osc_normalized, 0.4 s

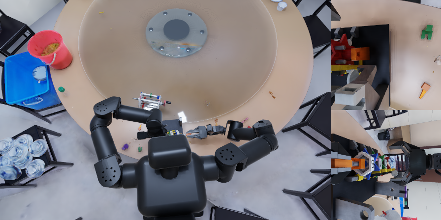R 219 -154 113, -1 96 -26, 100 1 0, 14. L 215 24 133, 3 -12 -99, 100 1 3, 102. Camera 10 4 1258, 33 -1 -94, -9 -100 -2

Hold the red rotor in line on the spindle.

[0.000, 0.063, 0.007, 0.000, 0.000, 0.000, 1.00, 0.004, -0.001, 0.004, 0.000, 0.000, 0.000, -0.94]
